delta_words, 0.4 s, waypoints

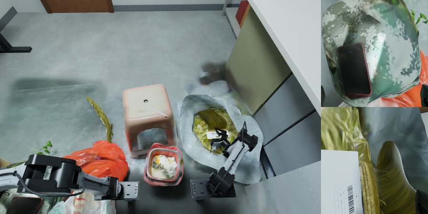R 399 1146 517, -50 21 84, 6 -96 28, 87. L -656 751 94, -48 87 11, 24 1 97, 98. Camera 1297, 0 84 55, 100 0 0

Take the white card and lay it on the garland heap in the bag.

R right 20 away 11 tipnear 14 cw 13 tipright 3 open 1 L right 2 down 50 near 17 tipaway 2 ccw 4 tipright 1 open 1
